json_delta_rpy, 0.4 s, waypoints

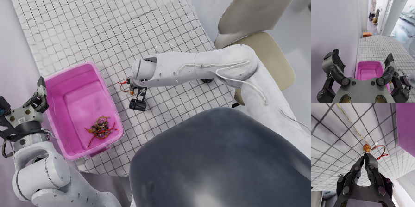R 464 -1 58, 14 23 -96, 54 80 26, 2. L 472 289 490, 99 0 -12, 0 -100 0, 121. Camera 186 25 1043, 16 -8 -98, -43 -90 0

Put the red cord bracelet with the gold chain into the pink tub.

{"right": {"position": {"x": -18.1, "y": 8.6, "z": 120.0}, "rotation": {"roll": 9.3, "pitch": 4.6, "yaw": -19.2}, "grip": 0.00}, "left": {"position": {"x": 0.2, "y": -1.0, "z": 0.7}, "rotation": {"roll": -0.1, "pitch": 0.1, "yaw": -0.1}}}
